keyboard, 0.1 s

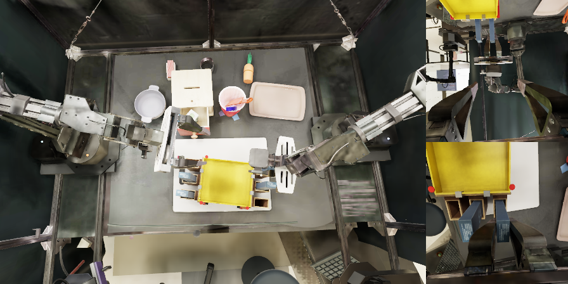R 174 742 104, -26 96 3, 10 -1 100, 12. L -20 582 133, 86 50 -9, 10 1 99, 65. Camera 925, 0 97 25, 100 0 0

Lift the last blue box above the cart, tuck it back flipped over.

R> x12
